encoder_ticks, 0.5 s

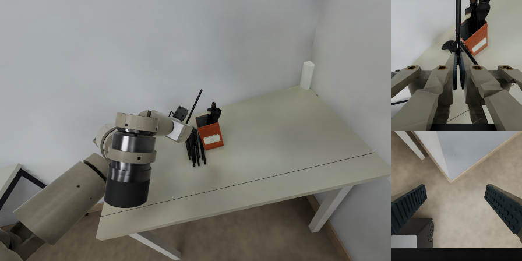R joints 117 -88 68 83 -11 -59 -154, 449 -433 -203, 41 -2 -91, -1 -100 2, 76. L joints -19 91 -23 -107 -43 140 -74, 574 335 239, 56 37 -74, 6 -91 -41, 3. Base. Head 32 50. Camera 297 22 624, 51 49 -70, 47 -84 -25
3383,1043,2820,2988,1926,1373,299,76,1833,3079,1791,825,1553,3640,1211,3,0,0,2048,2412,2616

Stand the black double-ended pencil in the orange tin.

3383,1043,2820,2988,1926,1373,299,76,1763,2966,2004,625,1653,3565,1614,0,0,0,2048,2411,2615
